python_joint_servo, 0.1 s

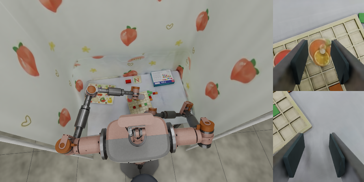R joints 141 -86 -160 -116 22 129 100, 301 -169 54, 48 -21 -85, -41 -91 -1, 34. L joints -1 103 25 -76 115 -64 88, 482 -31 66, 49 -8 -87, -17 -99 0, 30. Camera -141 5 1346, 46 -2 -89, -8 -100 -2
right.servo_j([2.456, -1.494, -2.801, -2.029, 0.384, 2.260, 1.752])
right.gripper.move(0.034)
left.servo_j([-0.022, 1.805, 0.434, -1.333, 2.016, -1.108, 1.533])
left.gripper.move(0.030)

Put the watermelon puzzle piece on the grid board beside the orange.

right.gripper.move(0.033)
left.servo_j([-0.061, 1.751, 0.385, -1.405, 2.004, -1.148, 1.549])
